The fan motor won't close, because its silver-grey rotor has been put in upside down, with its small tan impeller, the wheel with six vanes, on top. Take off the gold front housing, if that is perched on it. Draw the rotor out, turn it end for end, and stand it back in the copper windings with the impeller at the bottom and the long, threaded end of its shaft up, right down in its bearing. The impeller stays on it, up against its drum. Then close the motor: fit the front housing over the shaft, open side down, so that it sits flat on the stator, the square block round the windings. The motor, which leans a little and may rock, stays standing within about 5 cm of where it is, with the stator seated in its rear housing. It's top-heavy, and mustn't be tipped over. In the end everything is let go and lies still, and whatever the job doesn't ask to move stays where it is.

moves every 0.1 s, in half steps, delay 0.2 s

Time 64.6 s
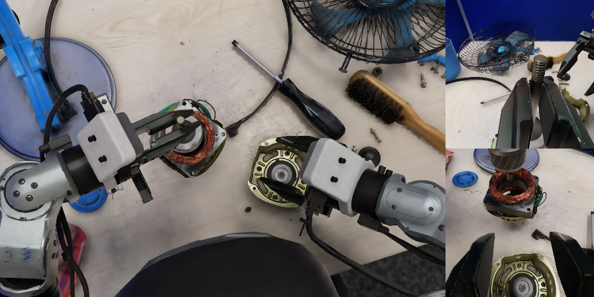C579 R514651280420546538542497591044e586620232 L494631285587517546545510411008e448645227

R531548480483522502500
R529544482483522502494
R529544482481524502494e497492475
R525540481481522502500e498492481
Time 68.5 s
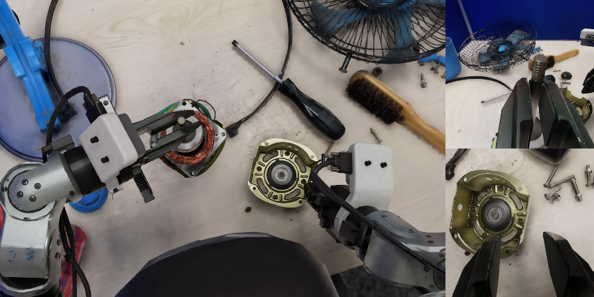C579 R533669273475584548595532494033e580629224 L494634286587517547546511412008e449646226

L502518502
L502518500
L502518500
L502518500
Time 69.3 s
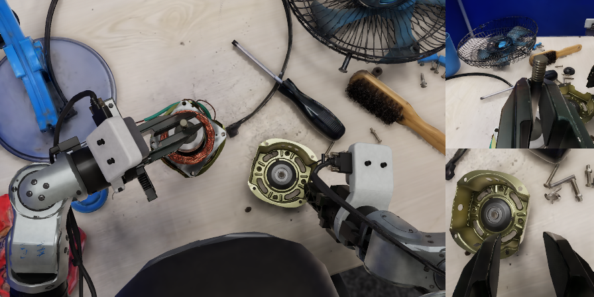C579 R533669273475584548595532494033e580629224 L494638286587516547545512412008e450647224

L502518498
L502518498
L502516498
L502516500
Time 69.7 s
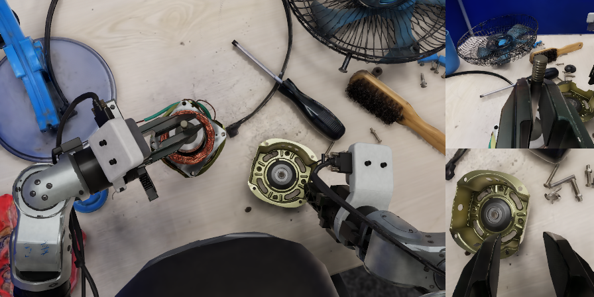C579 R533669273475584548595532494033e580629224 L494641287587517547545512412008e451647223

L502518498
L502518498
L502518498
L502518498
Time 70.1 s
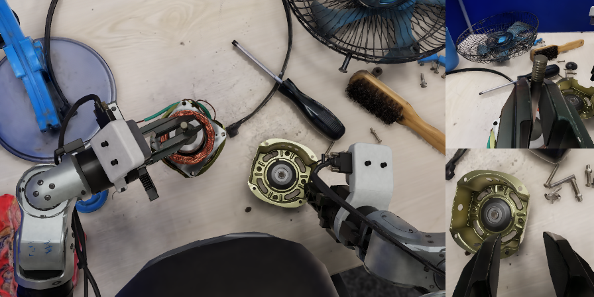C579 R533669273475584548595532494033e580629224 L493643287587517547545512412008e451648222

L502516500
L502518500
L502518500
L502518500
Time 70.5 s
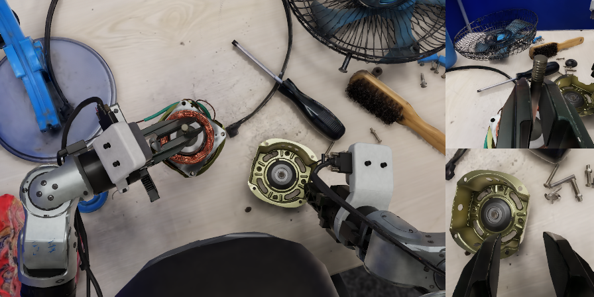C579 R533669273475584548595532494033e580629224 L493645287587516546545512411008e452648221

L502516500
L502518500
L502516498
L502512498
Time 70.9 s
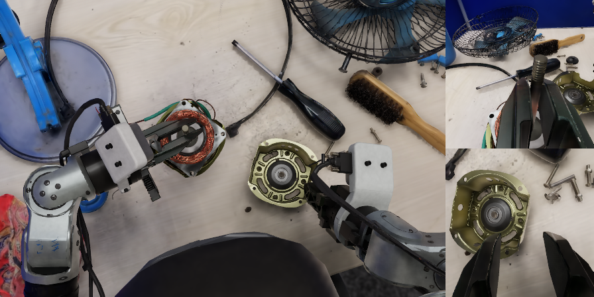C579 R533669273475584548595532494033e580629224 L493648287587517546545512411008e452648221

L500510498
L502510498
L502508498
L502508498
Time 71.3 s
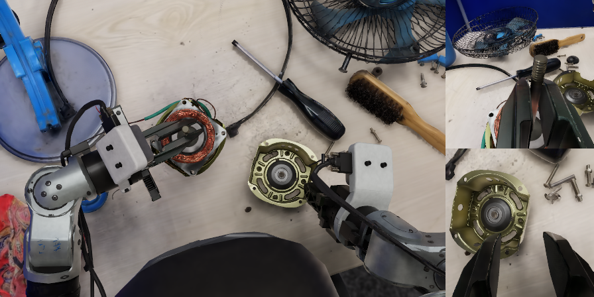C579 R533669273475584548595532494033e580629224 L493648287587515546545513411008e453649221

L502508498
L500500500500500500494
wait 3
R496516507502500502490 L500500500500500500519
R495532513503500505490 L500500500500500500519
R498540518502500500495 L500500500500500500514
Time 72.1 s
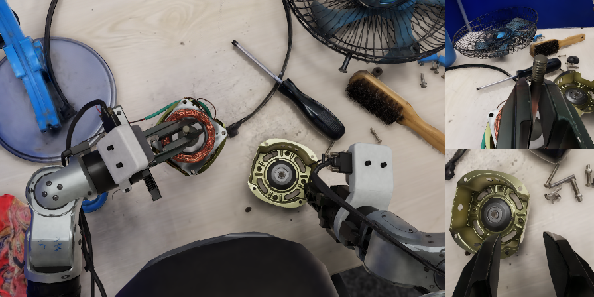C579 R532669273474584548594533494031e580630224 L494648287587515546545513411010e453649221

R496536516
R495532515 L480496489
R495532513 L460492479
R498522510500500498493 L447486472
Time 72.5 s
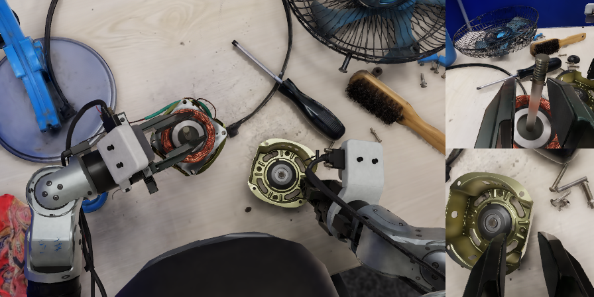C579 R531675275472583549594535494024e578632224 L493649287587516546545513412026e452649220

R501512504500500498493 L447478472
R502504502500498498491 L465482482
R502502502500498498493 L483486492
L496490499
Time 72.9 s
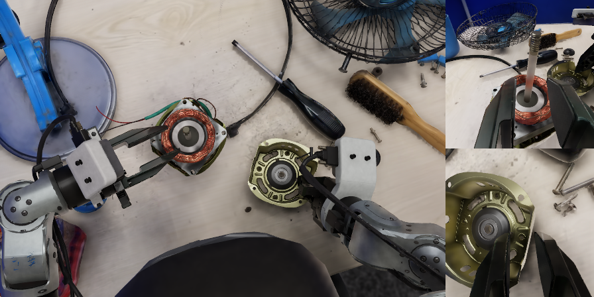C579 R530678277473583549594535494017e576634225 L485648283587517547545512412026e450647216

L498494500
L498494500
L500496500
R502500500500500500488
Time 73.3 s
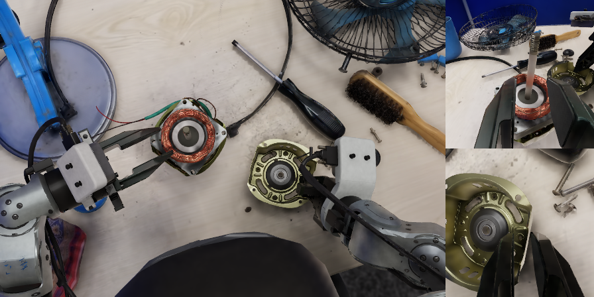C579 R530678277473583549594534495012e576634225 L484647282587516547545512412026e449647216

R502500500500500500488
hold
hold
hold
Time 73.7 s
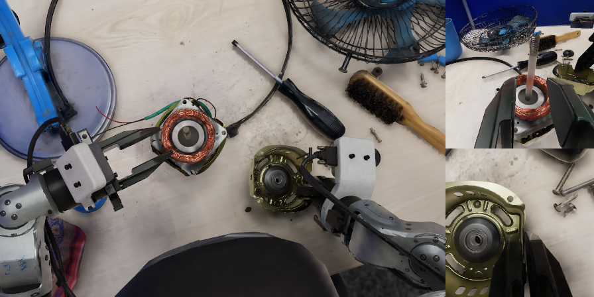C579 R530678277473583549594534495002e576634225 L484647282587516547545513412026e449647216

hold
R502472502
R500446502
R491434512512496503498 L502498500492504492508
R486440524524494503498 L506498501483506484508
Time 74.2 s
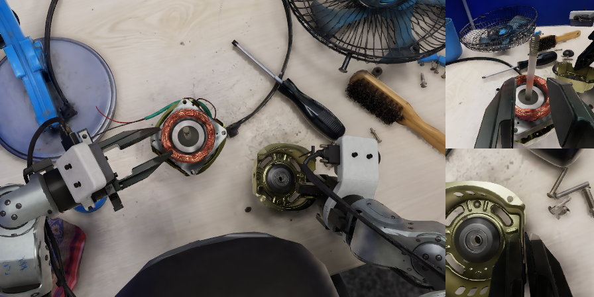C579 R531676277474583549594532494002e577634226 L484647282587516547545513412026e449647216

R487454538535492500498 L508500502470508477514
R489460549543490499498 L510504500465510474510
R488464553548488498498 L512504501461512471515
R488464553548488498498 L510504500462512469510
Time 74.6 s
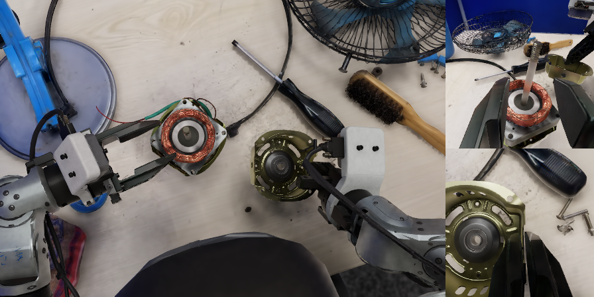C579 R530667282472576559594533502002e578633227 L485646283590512542542500409040e449647218

R487466550548488496498 L512502501460512468515
R489468551546488498498 L512502501462512469510
R488468553546488496498 L510498502462512469515
R488464553548488498498 L510496502462512469510e491490523
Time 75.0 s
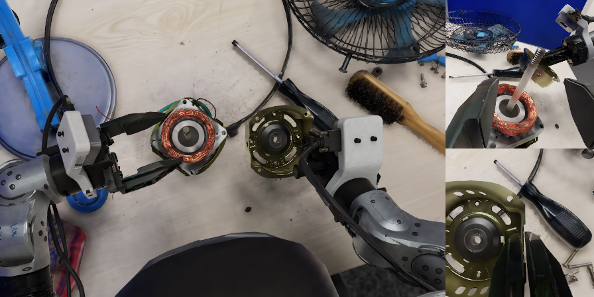C579 R528661291468557575594530518002e577634226 L487645283594504534534474409059e449646223

R486464552548490498498 L507492506462512469507e488486526
R487464550548490498498 L506488508462512469500
R485464548548488498498 L503482513462512469500
R486464544548488498498 L501480513462512469500
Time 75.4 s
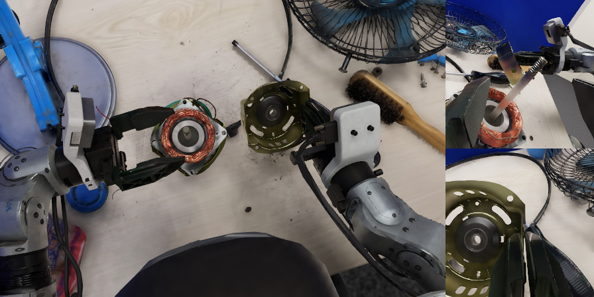C579 R526656300463536586593521531002e575636227 L488643284596493527520451415072e448644228

R484460535549488499498 L501478515462512469500
R484456527549488499498 L499476514462512469500
R480454514550488497498 L498474516462512469500
R478450505548488498498 L498474516462512469500
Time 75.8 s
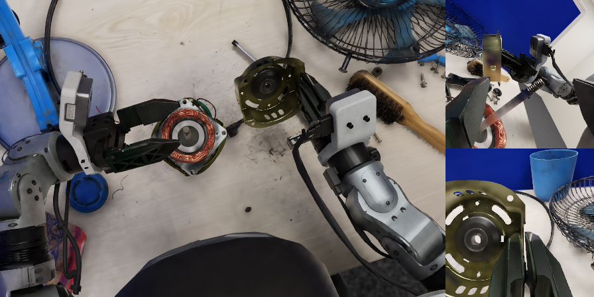C579 R524650307457512589590510542002e573638229 L488639286595481524504432427072e448642234

R476448497548488498498 L498474516462514469500
R475446492549488499498 L498474516462514469500
R474446488549488499498 L500484510474508480500
R472446486549486499498 L501494504486504491500
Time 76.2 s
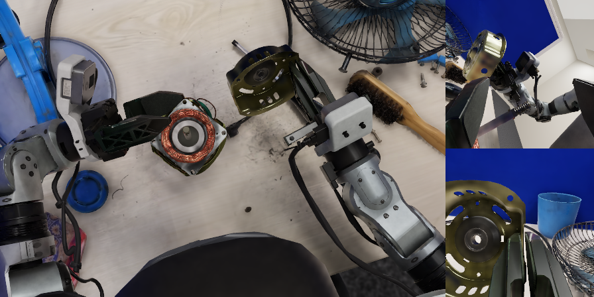C579 R521642309451486586587494549002e570641231 L487633290592468522484417446072e449640240

R473448484548486498498 Le490492500
R475448484548486498498e475516519 Le488492499
R475450484548488498498e474516523
R481448485549490499498 L504498501
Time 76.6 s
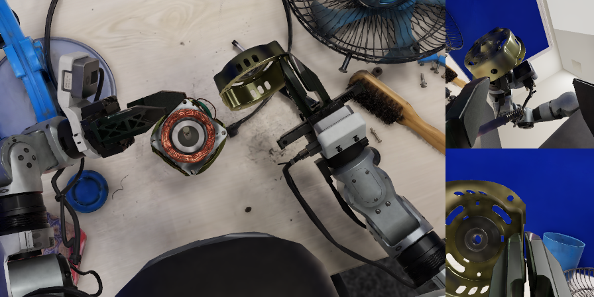C579 R517634307444466576583480552002e567642234 L487632290591466523480415451072e448639241

R481452485546488498498
R484458488539490501498
R486466489531492501498
R491478494518496502498
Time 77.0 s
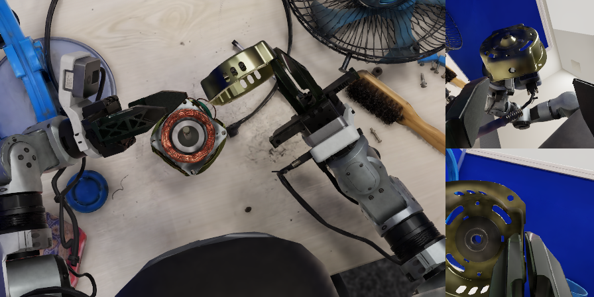C579 R512625305438447558578463550002e564644239 L488632290591465522479415452072e448638241

R493480494516496502498
R495478497516498504498
R495478497518498504498
R495478497516498504498
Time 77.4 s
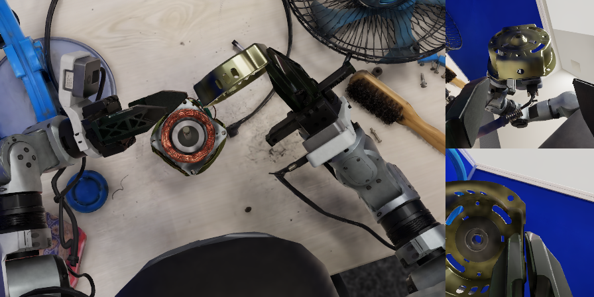C579 R511623303436443551576458549002e562645242 L488632290591465522479415452072e448638241

R495478497516496502498
R495478497516496504498
R496482499512498503498
R500488500507500504498 Le490492500
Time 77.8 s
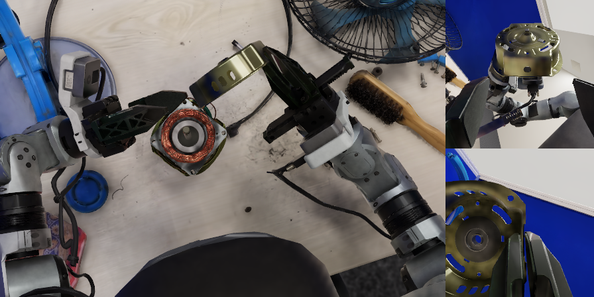C579 R509620302434438543575453546002e561645245 L488632290591465522479415452072e447638241

R500490500 Le490492498
R500490502
R500490502
R500490502
